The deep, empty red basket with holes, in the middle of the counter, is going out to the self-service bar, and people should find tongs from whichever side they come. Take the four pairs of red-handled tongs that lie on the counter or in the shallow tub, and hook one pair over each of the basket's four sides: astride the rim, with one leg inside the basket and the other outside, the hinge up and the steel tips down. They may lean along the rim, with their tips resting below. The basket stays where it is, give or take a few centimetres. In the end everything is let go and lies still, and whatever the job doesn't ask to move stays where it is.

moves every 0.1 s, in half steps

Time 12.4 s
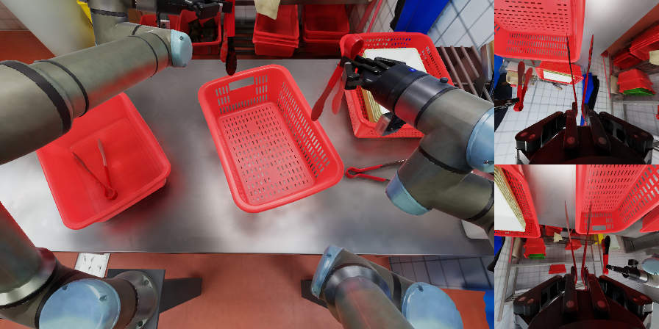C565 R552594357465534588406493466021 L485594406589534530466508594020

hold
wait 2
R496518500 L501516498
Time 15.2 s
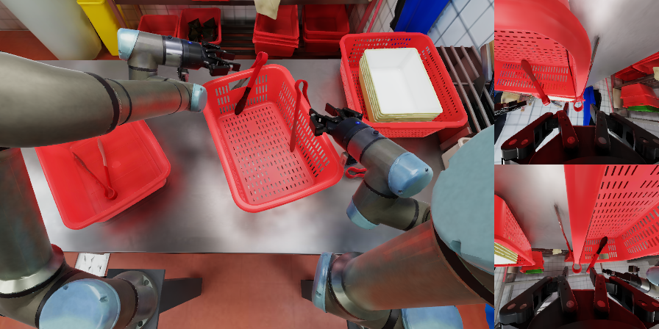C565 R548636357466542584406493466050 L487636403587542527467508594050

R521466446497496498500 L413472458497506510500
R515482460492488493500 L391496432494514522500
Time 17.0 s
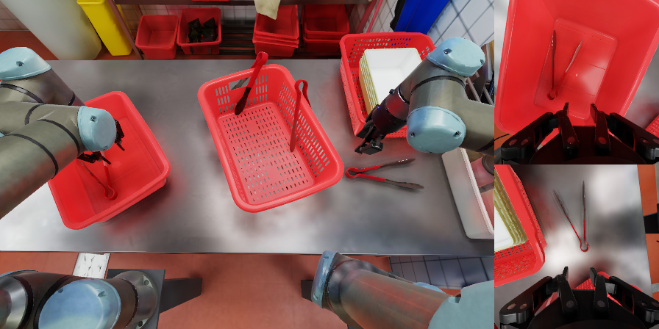C565 R580653335493600502473500404050 L395657327504600496564501577050

R564564447490452448500 L403524399534558533500
R557578456495462460500 L421544424530546524500
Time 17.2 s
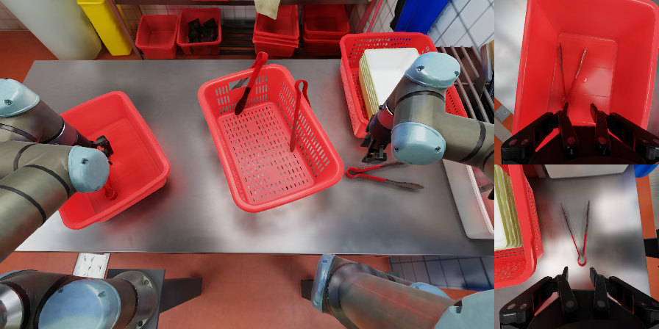C565 R584658331505600500484500401050 L389658320496600504574500567050

R547584469496472470500 L435564448524536518500
R528572483499486486500 L463566479511518509500
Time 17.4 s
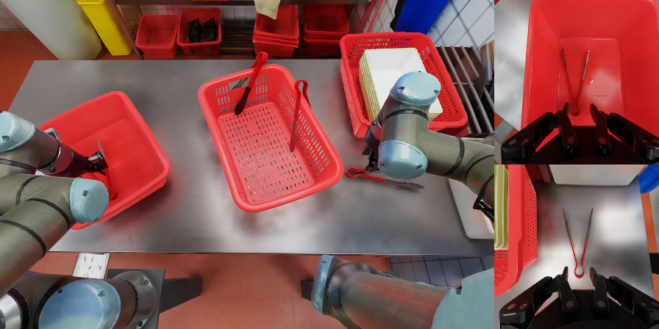C565 R590667328517599499495500400050 L382665314490598515583500556050

R517552491499492493500 L480552491504508505500
R505524498 L495528502
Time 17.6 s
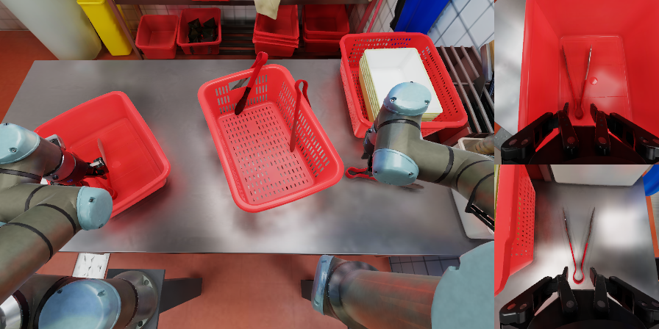C565 R591671327518598500497500400050 L380669313490598516584500555050

R503510499 L498512499
hold
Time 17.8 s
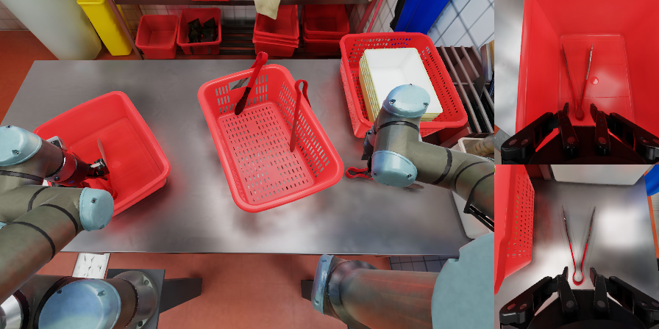C565 R591672327518598499497500400050 L380670313490598516584500555050

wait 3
R506516501 L498516503500498500500
R512532502 L494534506500494500500
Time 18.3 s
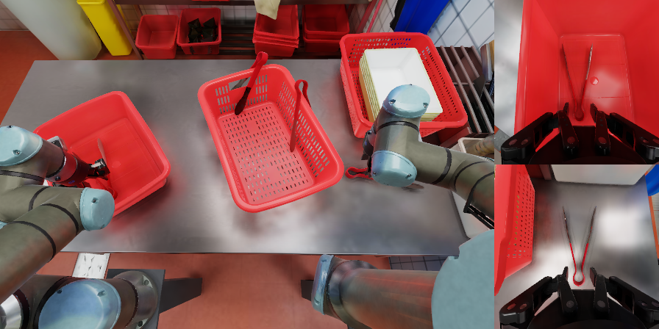C565 R591673327519598500497500400050 L380672314490598516583500555050

R516550500 L491552508500494500500
R516554500 L490558510500494500500
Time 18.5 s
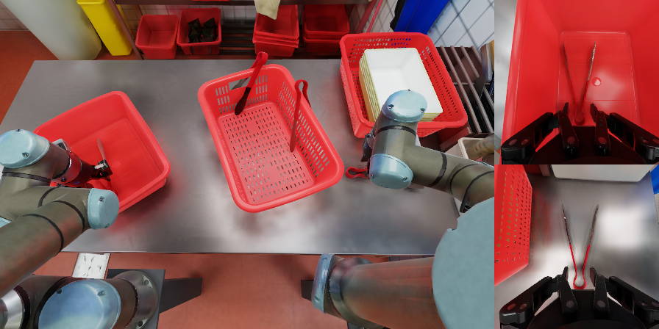C565 R593677328519598500497500400050 L379676315489598516582500557050

R513552498498500499460 L492552509500498500460
R508544498498500499460 L494546506500498500460
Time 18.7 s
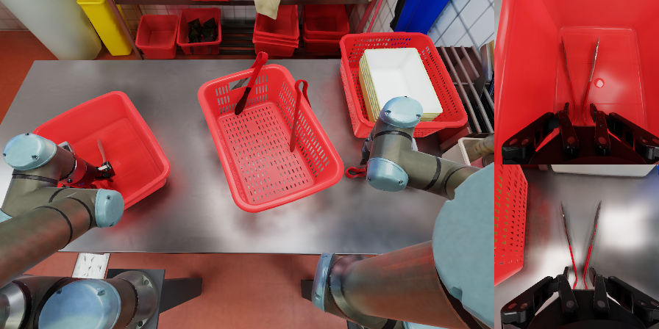C565 R594681328519598500497500400048 L379680316489598515582500558048

R504526497500500500460 L496524503500500500460
R501512498500500500468 L498512499500500500466
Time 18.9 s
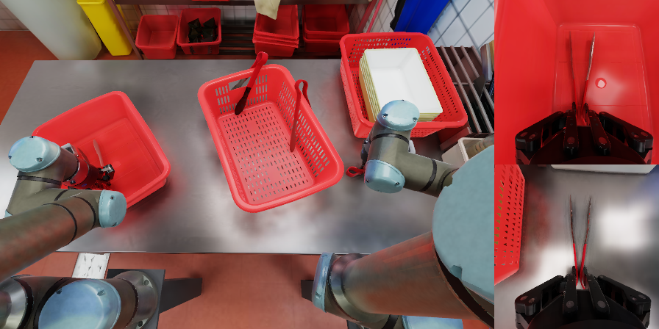C565 R594684328519598500497500400012 L378683316489598515582500558013

R499502497500500500483 L499496497500500500481
R499502497500500500493 L500500500500500500492
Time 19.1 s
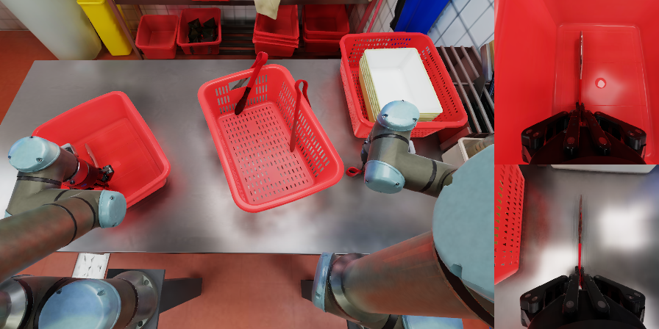C565 R594684327519598500497500400004 L378683316489598516582500558004

R498486499 L503480499
R498472499 L506466506
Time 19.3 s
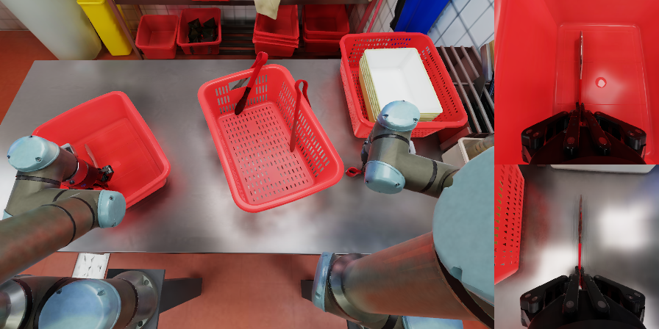C565 R594683327519598500497500400004 L379682316489598515582500558004

R491434495500500504500 L526426515497502498500
R483410493501498510497 L546404521494502494497
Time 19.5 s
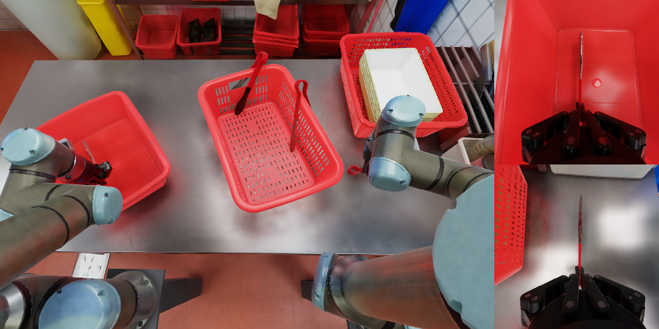C565 R593677327517598499497500400004 L381675317490599514582501557004

R464388482502494524497 L579390531488504489497
R448390473502490533497 L599396533483506486497
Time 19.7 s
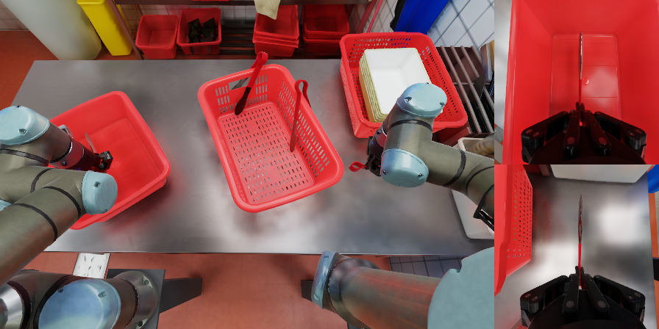C565 R590667325509600500500500400004 L388665319494599510583500556004

R444396469502490538497 L606406537479508484497
R448408473501490535497 L599410535479508484497
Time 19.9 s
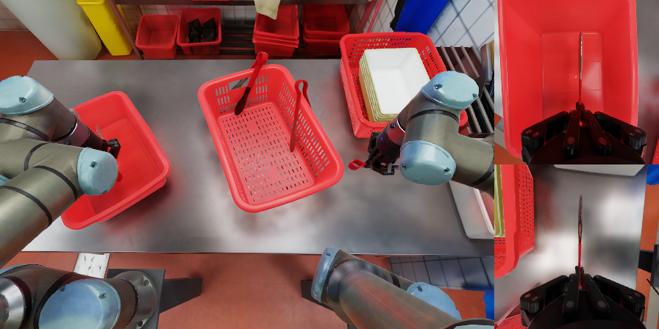C565 R585658322497600500503500400004 L398656322499600503584499554004

R465434480501492526497 L570438526485504487497
R476456489501494519497 L548456516489504491497
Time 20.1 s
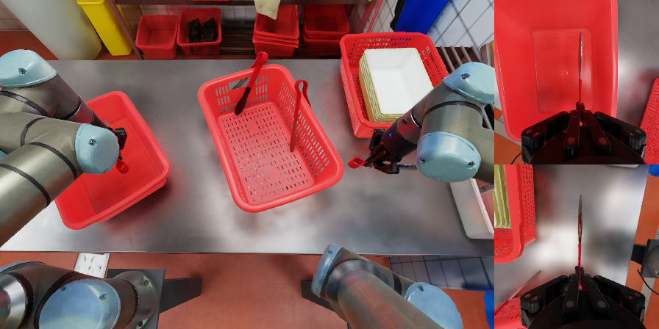C565 R581652320489599501505501400004 L405651325503600498585498553004

R491482495501498507497 L519484506496500495497
R498492499 L509492505
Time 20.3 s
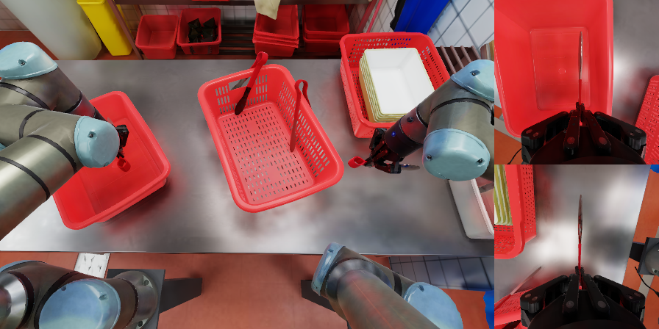C565 R581650320487599501506501400004 L406649325504600497585498553004

R500498500 L502500501
hold
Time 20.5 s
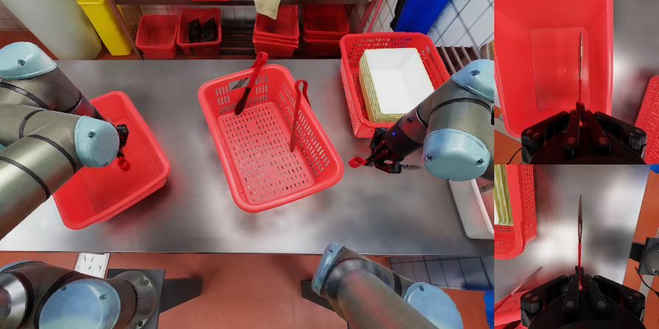C565 R581650320487599501506501400004 L406649326505600497585498553004

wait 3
R495490497500498504497 L508488502495502497497
R488480493501498507497 L518476505492502493497
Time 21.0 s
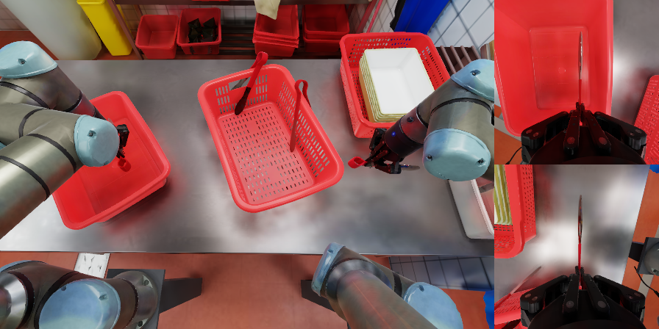C565 R580649319485599500506501400004 L407648325506600495585498553004

R471450486501494519497 L543446513482504487497
R457430478500492525497 L564426517475506484497
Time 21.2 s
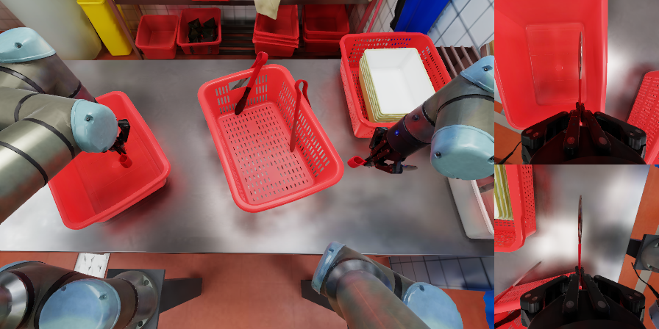C565 R577645317480598500508502400004 L411643326510599489586497552004

R439404470499488538497 L589402525464508475497
R431394463498486545497 L599396528458510472497
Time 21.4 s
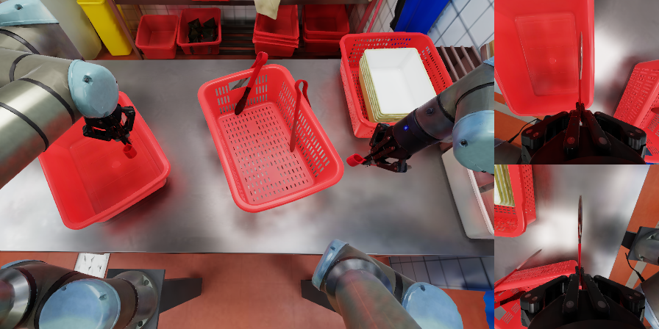C565 R571636314468595498512502401004 L420634328517596477587497550004

R424384460497484554497 L610396532450512467497
R425384458495484554497 L614402534447514468497
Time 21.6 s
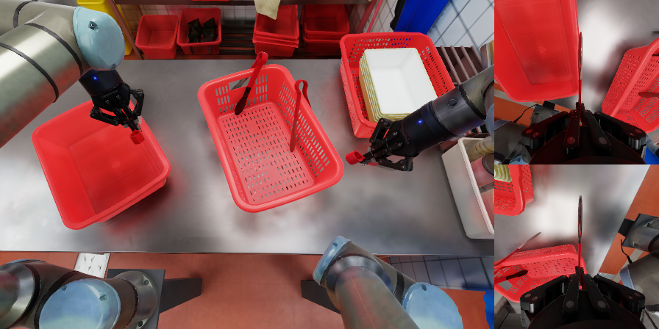C565 R564626310452588495516503401004 L430624331525589461588495547004

R421388458493482561497 L621414538441514467497
R421390458491482566497 L624420540437514465497
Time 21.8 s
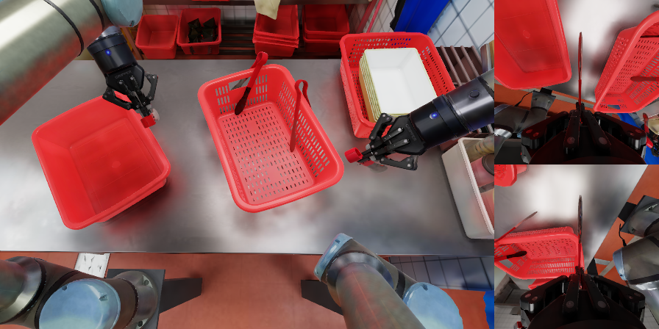C565 R557615306436576489521504402004 L441616335532576444590495544004

R416396457487480568497 L624418540438516467497
R414398456486480566497 L620412540442516469497
